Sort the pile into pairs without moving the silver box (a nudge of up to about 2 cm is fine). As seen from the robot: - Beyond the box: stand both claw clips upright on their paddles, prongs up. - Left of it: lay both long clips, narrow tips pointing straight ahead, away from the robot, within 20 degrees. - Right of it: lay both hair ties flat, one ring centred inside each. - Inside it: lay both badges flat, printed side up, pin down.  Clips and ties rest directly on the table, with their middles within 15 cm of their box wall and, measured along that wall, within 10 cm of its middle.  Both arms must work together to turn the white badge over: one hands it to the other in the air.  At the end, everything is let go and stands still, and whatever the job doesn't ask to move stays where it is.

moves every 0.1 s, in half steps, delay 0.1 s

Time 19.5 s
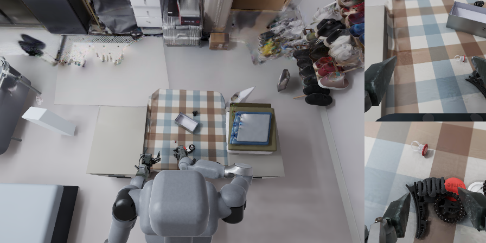C570 R503861317484586548595501530061e600768262 L458822312517556581598500480088e426750167

R498506500
hold
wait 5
R500502500498492498500
R500502500498484498500
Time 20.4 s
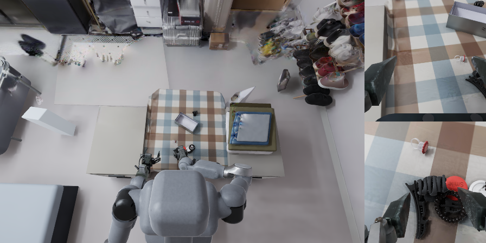C570 R503862317484587547595501531061e599768261 L458822312517556581598500480088e426750167

R504506508500480500500
R505510510502482500500
R503526516502490498500
R497538520
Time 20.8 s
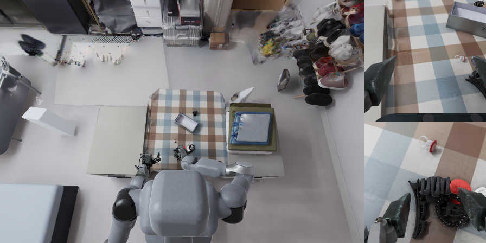C570 R502864318478587545591501542061e601766264 L458822312517556581598500480088e426750167

R495532518
R497520512
R498508506500500500470
R500502502500500500470
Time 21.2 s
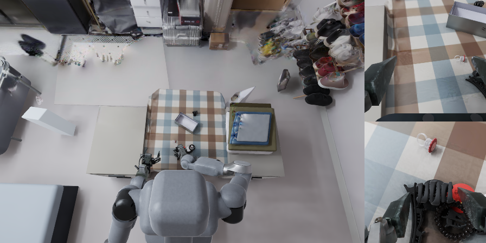C570 R502869321478587545590501543058e598767265 L458822312517556581598500480088e426750167

R500498502500500500477
R502498502500500498490
R498478504500500498490
R492458506500500500490
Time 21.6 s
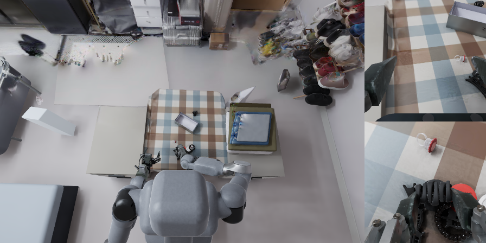C570 R502869320479587544590500543042e598767265 L458822312517556581598500480088e426750167

R488440509
R494436508
R496458506
R498480504
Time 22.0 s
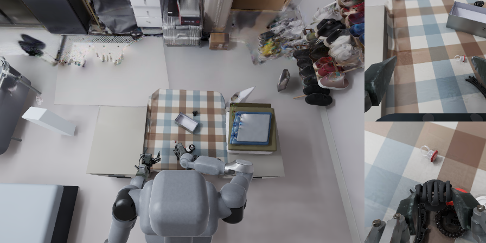C570 R500860321479587544590501543042e600765266 L458822312517556581598500480088e426750167

R502496502
hold
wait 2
R515492523
R531486546
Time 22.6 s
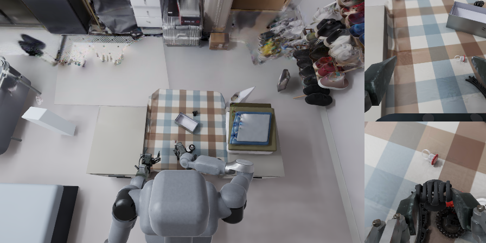C570 R501858322478587544590501543042e601764267 L458822312517556581598500480088e426750167

R544482566502502500490
R548482568
R548482566502504498490
R546482568
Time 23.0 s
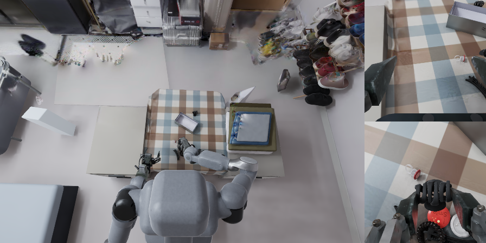C570 R508855332478587544591501542042e605760270 L458822312517556581598500480088e426750167

R544482566500504500490e518464531
R548482566e520460531
R548480570
R548482566502504498490
